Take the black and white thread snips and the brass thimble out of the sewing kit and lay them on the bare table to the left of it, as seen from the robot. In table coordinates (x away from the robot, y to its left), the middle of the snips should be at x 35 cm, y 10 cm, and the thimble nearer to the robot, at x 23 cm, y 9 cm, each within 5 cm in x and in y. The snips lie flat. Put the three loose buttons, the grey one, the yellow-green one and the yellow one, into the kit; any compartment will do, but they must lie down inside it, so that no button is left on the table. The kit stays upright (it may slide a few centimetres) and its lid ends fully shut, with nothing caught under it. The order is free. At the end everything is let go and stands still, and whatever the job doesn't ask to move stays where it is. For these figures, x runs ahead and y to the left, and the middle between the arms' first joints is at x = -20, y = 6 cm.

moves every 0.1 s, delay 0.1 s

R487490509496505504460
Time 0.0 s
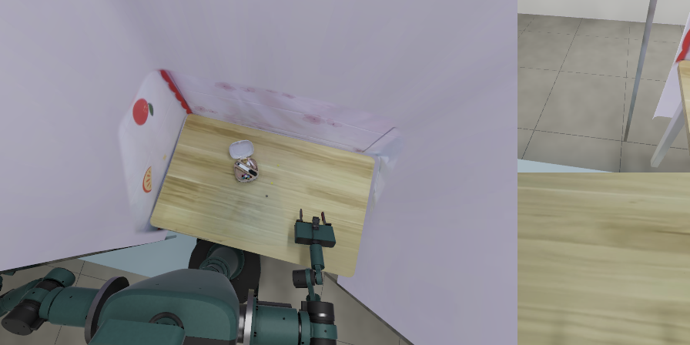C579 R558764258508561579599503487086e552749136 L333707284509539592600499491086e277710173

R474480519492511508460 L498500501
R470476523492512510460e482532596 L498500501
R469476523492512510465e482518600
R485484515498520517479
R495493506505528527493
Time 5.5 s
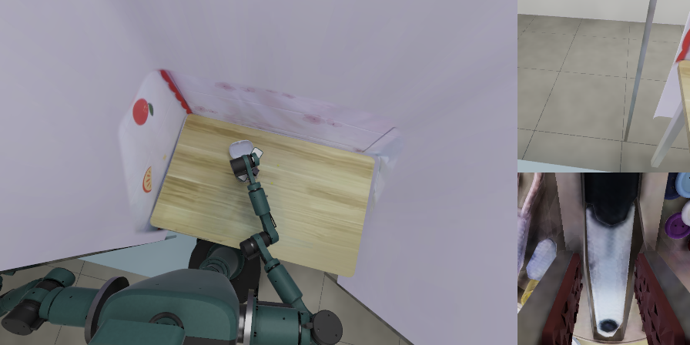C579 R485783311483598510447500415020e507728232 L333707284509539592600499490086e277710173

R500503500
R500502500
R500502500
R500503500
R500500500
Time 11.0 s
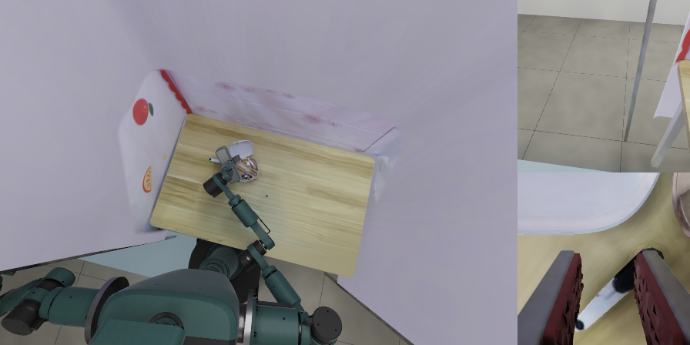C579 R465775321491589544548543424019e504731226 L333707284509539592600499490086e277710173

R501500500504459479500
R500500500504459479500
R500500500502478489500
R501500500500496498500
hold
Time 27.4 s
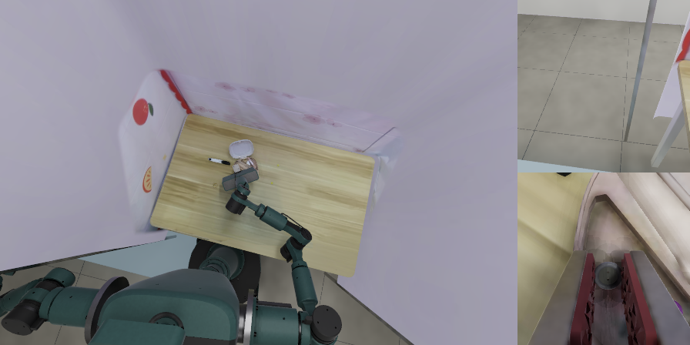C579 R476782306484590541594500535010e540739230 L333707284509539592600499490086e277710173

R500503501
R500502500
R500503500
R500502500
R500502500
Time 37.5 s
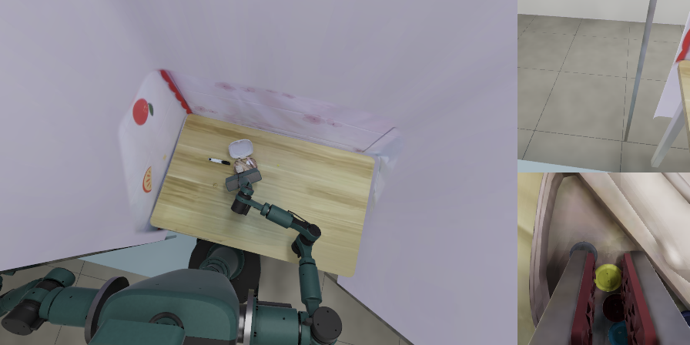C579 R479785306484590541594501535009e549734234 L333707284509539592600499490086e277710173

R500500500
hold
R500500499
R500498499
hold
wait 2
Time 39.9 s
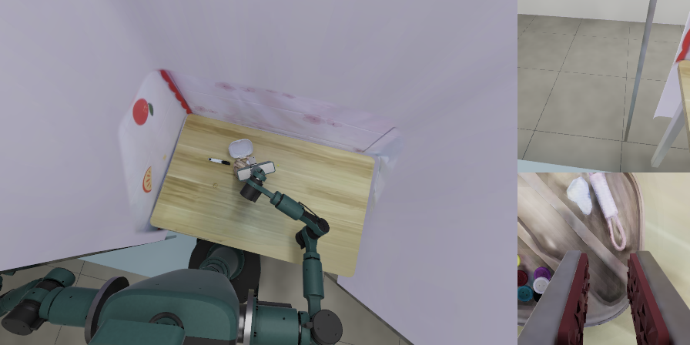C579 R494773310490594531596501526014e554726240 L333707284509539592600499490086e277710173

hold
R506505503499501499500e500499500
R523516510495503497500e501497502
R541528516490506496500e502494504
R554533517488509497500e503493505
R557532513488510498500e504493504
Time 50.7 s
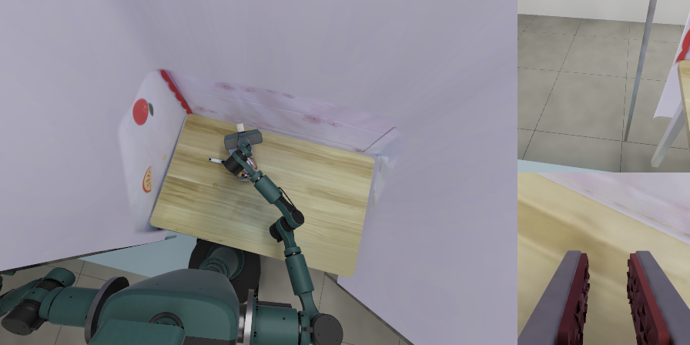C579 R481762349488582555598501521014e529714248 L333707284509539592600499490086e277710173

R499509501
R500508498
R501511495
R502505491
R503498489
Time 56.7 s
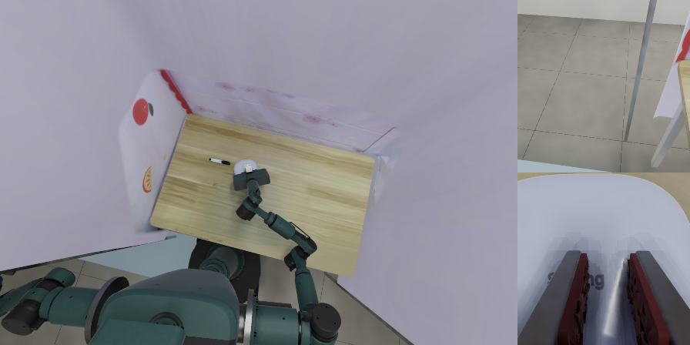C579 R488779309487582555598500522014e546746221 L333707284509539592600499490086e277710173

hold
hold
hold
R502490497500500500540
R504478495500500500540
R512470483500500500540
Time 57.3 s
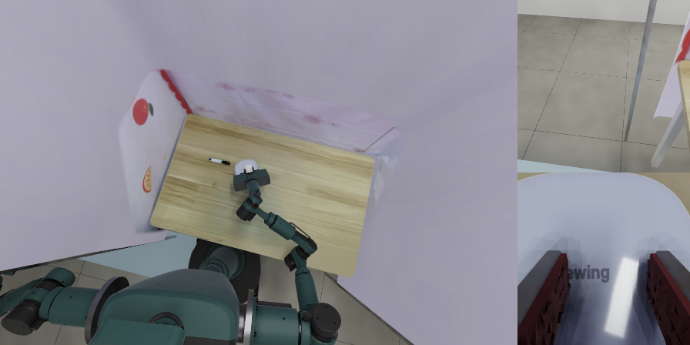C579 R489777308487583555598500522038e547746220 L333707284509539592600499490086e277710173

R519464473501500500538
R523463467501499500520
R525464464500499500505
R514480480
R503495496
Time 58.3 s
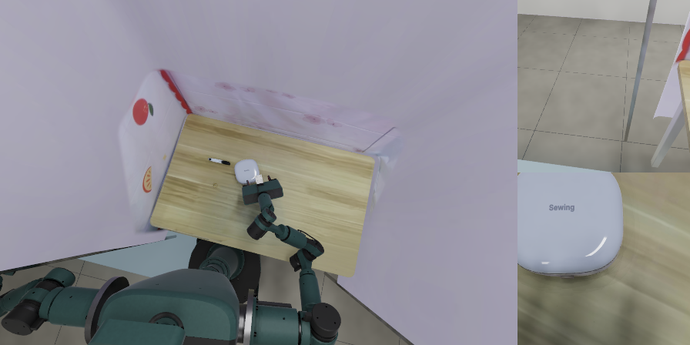C579 R500758293487582555598500522085e553747219 L333707284509539592600499490086e277710173

hold
hold
hold
hold
hold
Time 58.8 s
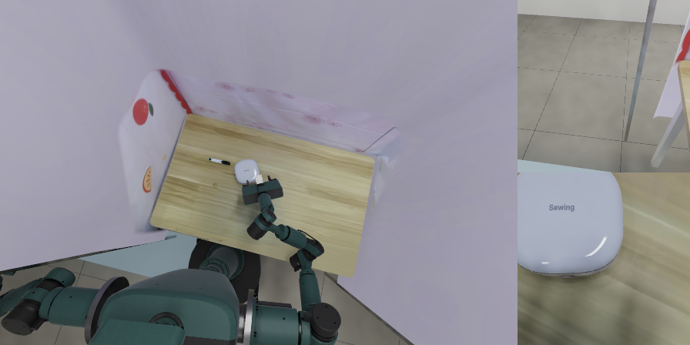C579 R500758293487582555598500522085e553747219 L333707284509539592600499490086e277710173

hold
hold
hold
hold
hold
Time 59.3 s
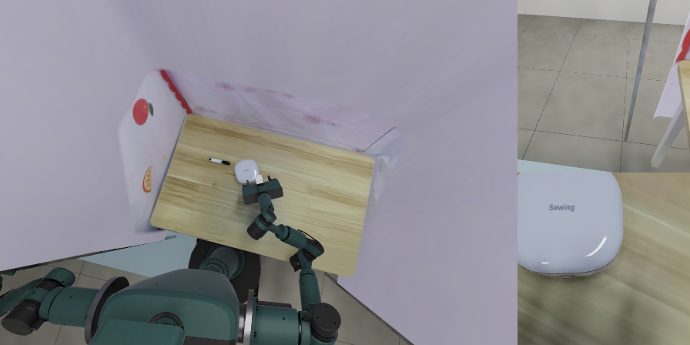C579 R500758293487582555598500522085e553747219 L333707284509539592600499490086e277710173

done
